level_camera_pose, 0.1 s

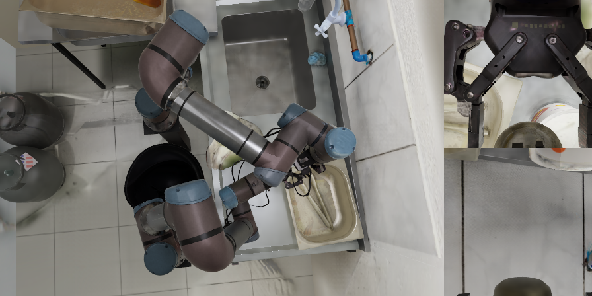R 286 1070 129, 88 0 47, -47 0 88, 87. L 291 1051 128, 0 100 0, -47 -1 88, 11. Camera 1343, 0 99 15, 100 0 0
R571767282588500547453500588087 L573763282500600500453499588011

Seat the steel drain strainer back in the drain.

R559768275589500547453499589087 L573763283500600500453500588000
